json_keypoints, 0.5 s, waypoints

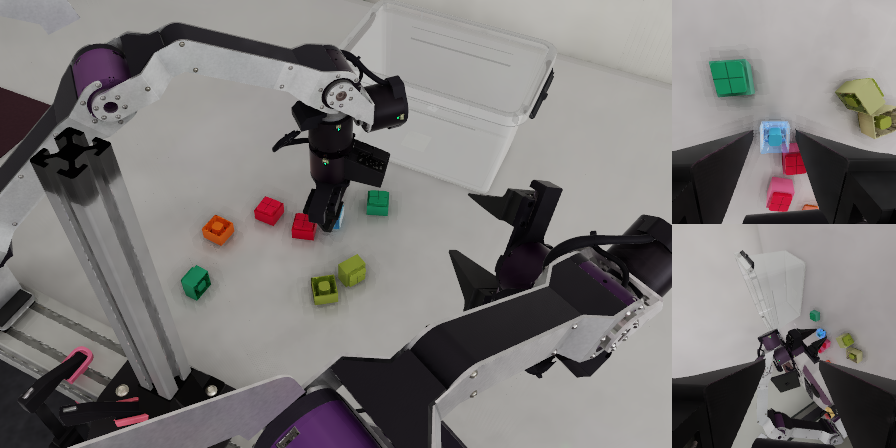R 251 -232 203, 56 76 -34, -52 1 -85, 67. L 345 -19 21, 0 0 -100, -97 -24 0, 52. Camera -206 -311 735, 57 30 -76, 46 -89 0
{"right": {"points": [183.8, -323.2, 243.1, 273.6, -232.6, 239.9, 228.4, -231.9, 165.9]}, "left": {"points": [344.6, -18.7, 141.4, 310.0, -27.6, 21.4, 379.5, -10.6, 21.4]}}

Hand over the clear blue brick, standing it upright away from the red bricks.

{"right": {"points": [184.1, -323.1, 243.2, 274.1, -232.5, 240.3, 228.2, -231.8, 165.5]}, "left": {"points": [344.0, -18.5, 140.1, 329.8, -22.3, 20.1, 358.1, -15.4, 20.1]}}
